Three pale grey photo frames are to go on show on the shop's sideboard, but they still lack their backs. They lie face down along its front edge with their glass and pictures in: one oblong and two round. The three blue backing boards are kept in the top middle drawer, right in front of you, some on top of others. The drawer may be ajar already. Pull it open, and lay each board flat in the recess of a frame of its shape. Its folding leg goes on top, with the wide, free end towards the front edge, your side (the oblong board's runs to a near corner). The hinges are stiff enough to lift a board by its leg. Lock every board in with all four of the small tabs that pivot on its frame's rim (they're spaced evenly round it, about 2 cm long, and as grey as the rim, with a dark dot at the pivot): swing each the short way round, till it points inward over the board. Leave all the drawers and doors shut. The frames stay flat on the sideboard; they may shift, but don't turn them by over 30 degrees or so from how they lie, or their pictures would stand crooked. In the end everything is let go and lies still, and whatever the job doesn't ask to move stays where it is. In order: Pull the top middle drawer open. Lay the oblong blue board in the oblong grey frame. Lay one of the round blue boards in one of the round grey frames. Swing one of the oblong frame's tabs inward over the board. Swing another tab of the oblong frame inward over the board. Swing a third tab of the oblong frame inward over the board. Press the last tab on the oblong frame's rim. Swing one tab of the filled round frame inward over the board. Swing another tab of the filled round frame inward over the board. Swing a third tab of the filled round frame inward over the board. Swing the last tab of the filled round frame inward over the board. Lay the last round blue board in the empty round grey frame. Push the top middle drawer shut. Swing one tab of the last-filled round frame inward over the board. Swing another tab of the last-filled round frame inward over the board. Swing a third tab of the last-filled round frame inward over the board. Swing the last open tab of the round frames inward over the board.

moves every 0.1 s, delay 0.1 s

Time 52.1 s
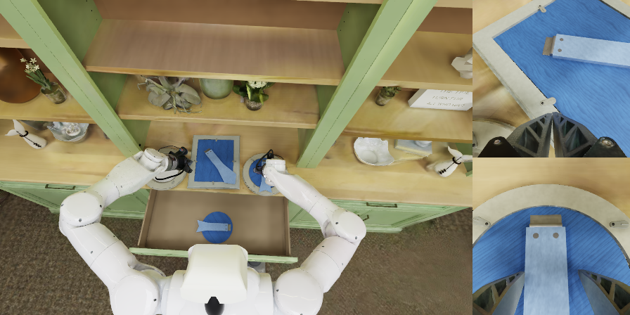C563 R540782375503590543600499495054e589699284 L444778386540581542573499432000e389674291

R498503498 L502515504
R499503498 L507510499
R498501498 L508507498
R498499499 L509502498
R498499499 L510501499
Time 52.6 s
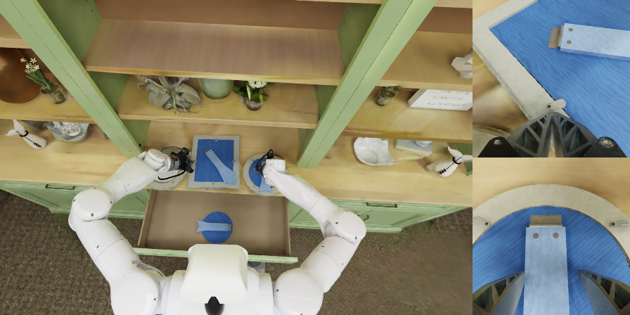C563 R540781375503590543600499495054e589699284 L446782387540581543573500432000e392677295

L509501500
R499492500 L508502503
R499484500 L506502504
R501479490503498500500 L504498502
R505477478505496500500 L503494499
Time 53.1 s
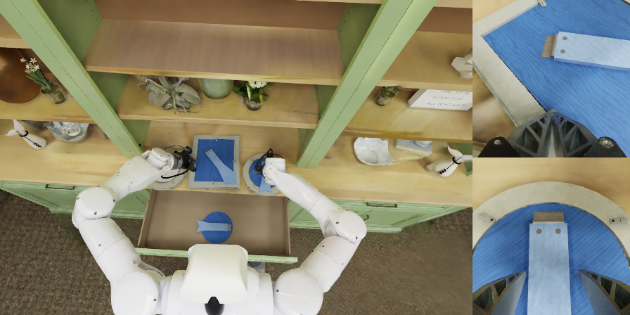C563 R540778372502590543600500496054e591698282 L449782389540581542573500432000e393677295

R505483476504496500500 L502493499
R504485478503497501500 L500490486e486497486
R503485478503497501500 L498488471e476494476
R504484477504496500500 L499484465
R502488484503497500500 L500488476
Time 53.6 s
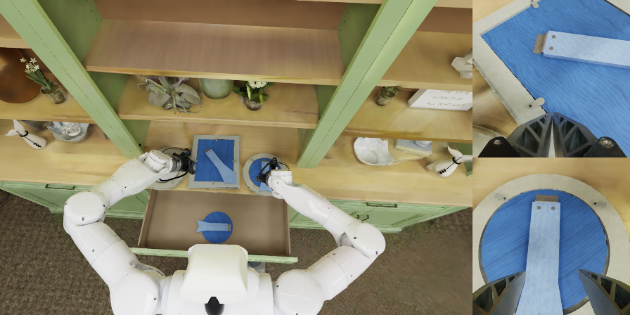C563 R541771359499588548600500503054e599694272 L448776380540582542573500432000e387675289

R502488484503497501500 L499486478
R503486480503497501500 L498480475
R505485477503497500500 L499476473
R502488484503497500500 L499482481
R502490488503498501500 L499484487
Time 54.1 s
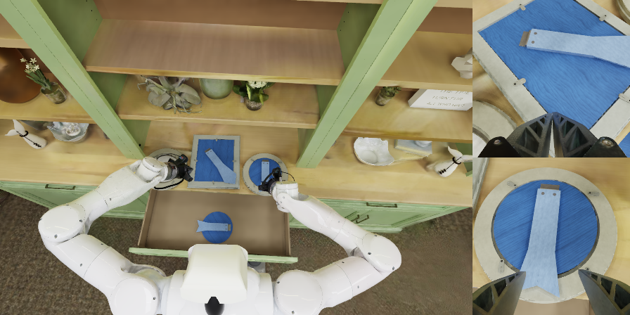C563 R542766350496586550600500508054e605690262 L447767369540581542573499432000e379671279

R502490488503498501500 L499484489
R503491489 L500483491
R502492491502499500500 L501486493
R501493494 L501488494
R501493496502499500500 L501491495
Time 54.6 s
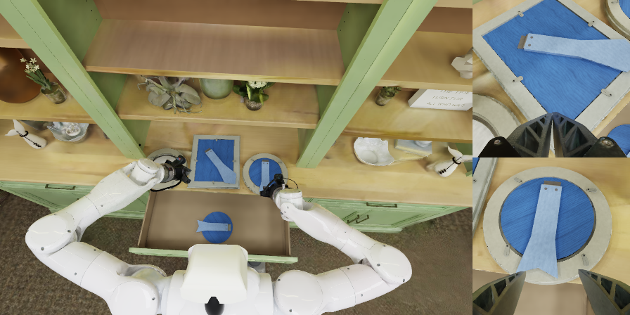C563 R543763344494585552599500510054e608687256 L447760365540582542573499432000e376670273

R501494497 L500493496
R501495497 L500494496
R501495497501499500500 L501494496
R501495497 L501494496
R501495498 L501494497
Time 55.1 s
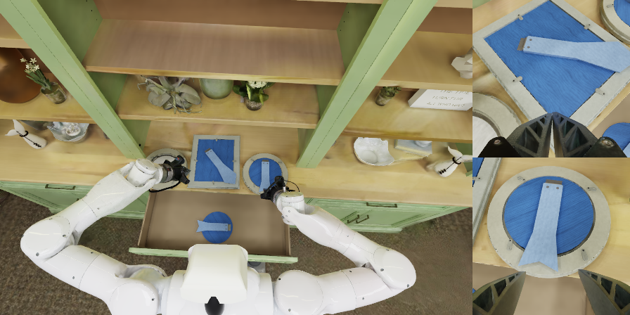C563 R543762341494585553599500512054e608686253 L446757363540582542573499432000e374670271

R501496500 L501497498
R501496501 L501499499
R500497502
R500497502
R500497502
R500497502
R500498502
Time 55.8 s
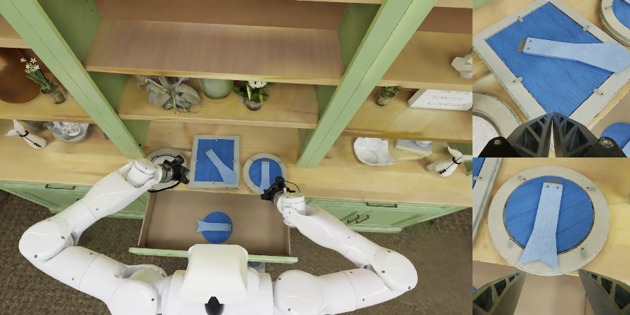C563 R543761341494584553599500512054e609686252 L446756363540581542573499432000e374670270

R500498501
hold
hold
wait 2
R508507508501500500460 L500500500501500500540
R515514516501499500460 L500500500501500500540
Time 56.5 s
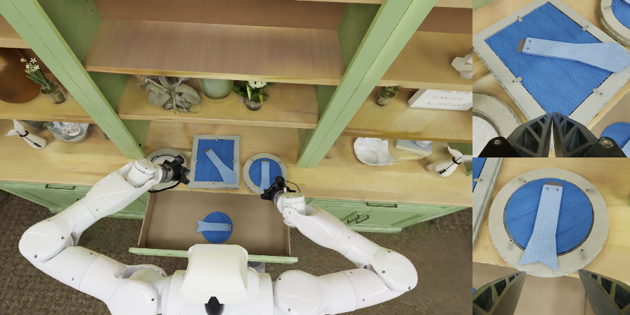C563 R544761343493583555599500513042e609686252 L447756363540581542573500431010e374670270

R521523518499500500460 L500500500500500500540
R521525518499501500477 L500500500500500500525
R520528517499501500493 L500500500500500500512
R519530517
R512520509
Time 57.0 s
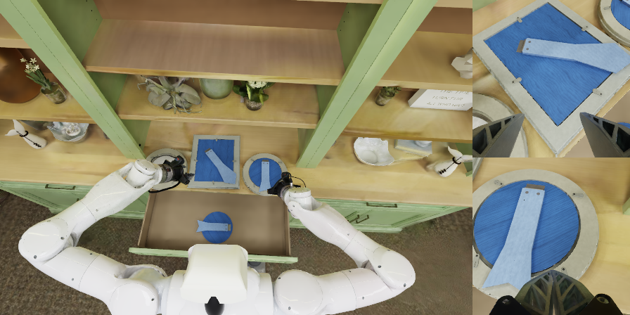C563 R553772352493583555599500513000e608688253 L447756363540581542573500431054e374670270

R512520509
R513525514
R513523510
R506516500
R501512495
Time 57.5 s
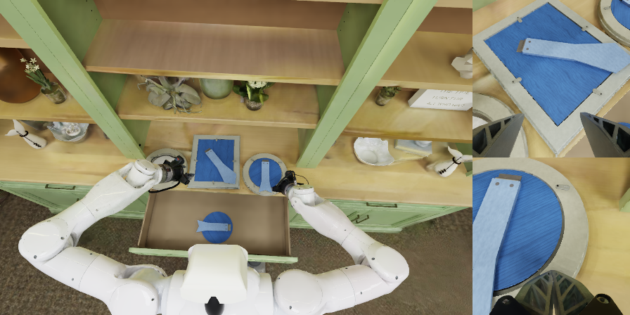C563 R559780357493583555599500512000e607690255 L447756363540581542573500431054e374670270

R498509490
R496505488
R493502488
R491502489
R488501494
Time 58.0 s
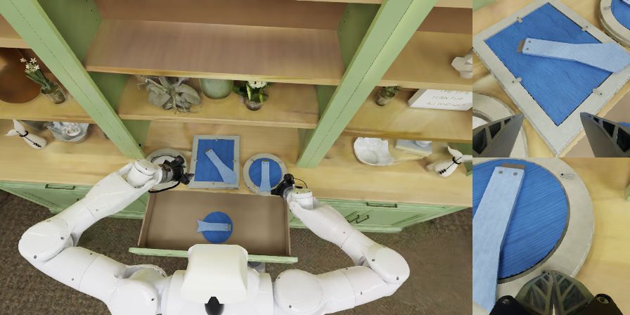C563 R556781353493583555599500512000e607690255 L447756363540581542573500431054e374670270

R487501497
R487501503
R488501507
R493501510 L504509492500503500500
R498501512 L509518483499507501500
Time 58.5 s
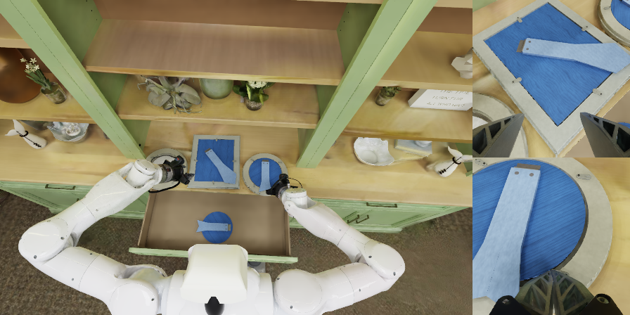C563 R551781355493584554599500512000e606692258 L447756362541581543572500430054e374671270

R500496508 L512524476498509502500
R500491504 L512523477498509502500
R502491517500502499500 L512522479498509502500
R504493531499504499500e490512518 L511520481499508502500
R503495531499504500500e489513518 L509515485499506501500
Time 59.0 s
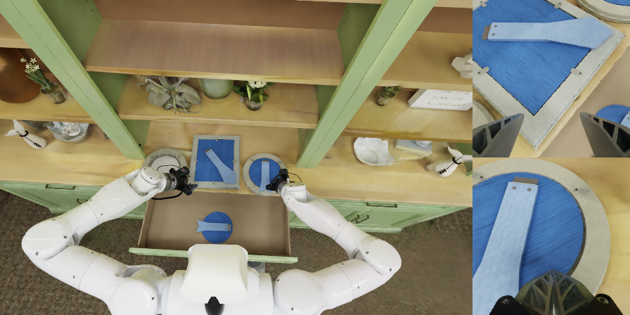C563 R552778362495584554599499510000e604693263 L452767352543583535561502421054e374672271

R504498531499504501500 L509516484499506501500
R505502533498505500500 L510517484499507501500
R504500530499504500500 L510516484498506501500
R504500531499504500500 L509516485499506501500
R506503534499505500500 L510517484499508502500
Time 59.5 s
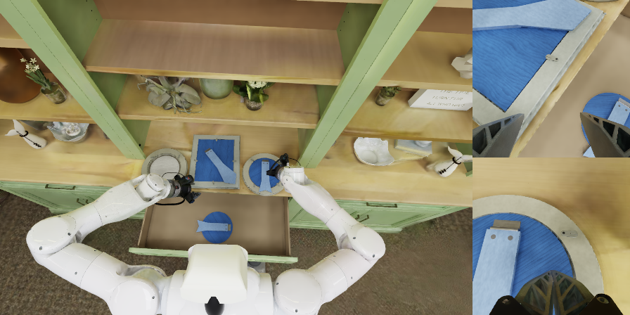C563 R555778377499586552600500503000e597698274 L455774346545584530553502415054e375673273

R503502530499504500500 L508516484498506502500
R504504529499504500500 L510517485499507501500
R505506534499505500500 L512521482499509501500
R504504523499504500500 L508516485498506501500
R505505508 L508515487499506502500
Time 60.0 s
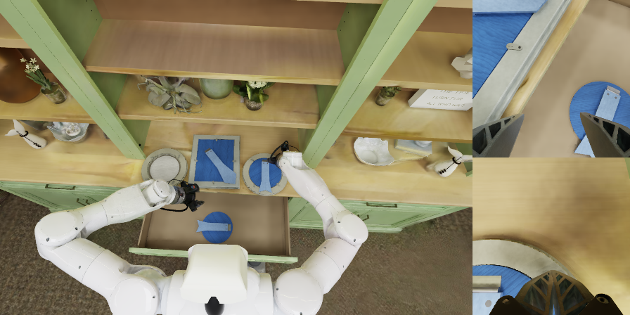C563 R557780392502586551600500495000e590700283 L459782338546586522542501409054e378674277

R506509499 L510519485500508502500
R508508495 L512525479499509502500
R510505491 L512526479498509502500
R507502489 L512525480498509502500
R503502488 L512525481498509502500
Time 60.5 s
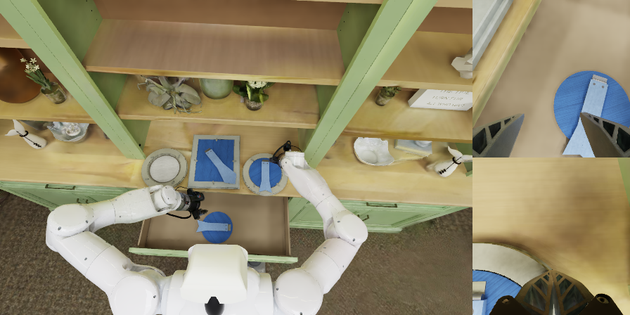C563 R561781389503586551600500495000e591700282 L465793330546587515528502404054e382676284

R499503488 L512525481499510502500
R497503488 L512525482499510502500
R493503489 L512526481498509503500
R490502491 L513526482499509503500
R489502494 L512524483499509502500e512515513
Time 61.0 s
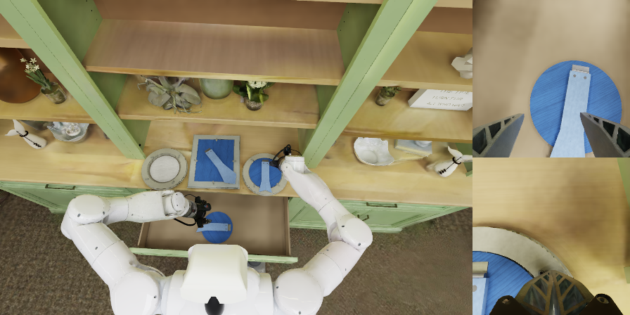C563 R559781385503586551600500495000e593700280 L470805321544589507512501401054e388680291

R490502497 L510520485499508501500e510514510
R491502499 L508516489499506501500
R493502499 L506509493499503501500
R495500499 L505508494499503500500
R497498499 L504508495500503500500
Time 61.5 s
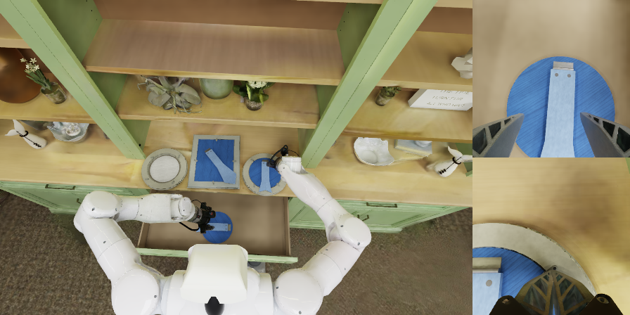C563 R556781385503586550600500495000e592700280 L474812316543590502503500400054e393684296

R497497499 L504508494500503501500
R498496500 L504507494
R499497499 L503506495499502501500
R499497500 L502506496499503501500
R499498500 L502506497
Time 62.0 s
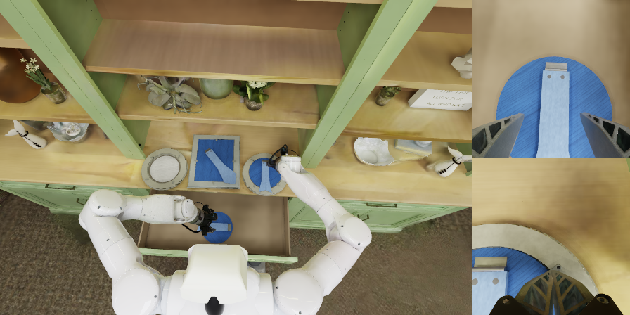C563 R556780385502586550600500495000e592700280 L475815314542591499499500400054e395686297

R499497500 L503506496500502500500
Re500495502 L503504497
Re500495502 L501502498
hold
R499502499
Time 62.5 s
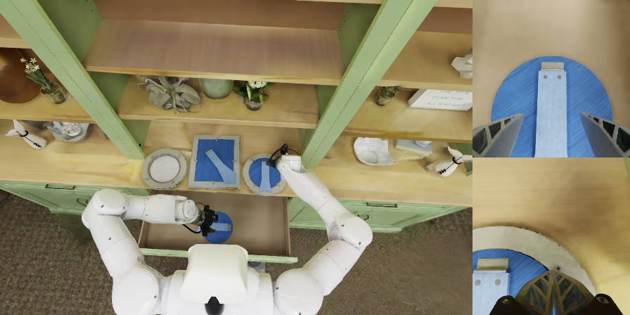C563 R556779385503586550600500495000e592699281 L476816313542591499498500400054e396687298

R499502499
R499501499
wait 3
R486499503
R471498507
R462496510
R475496508
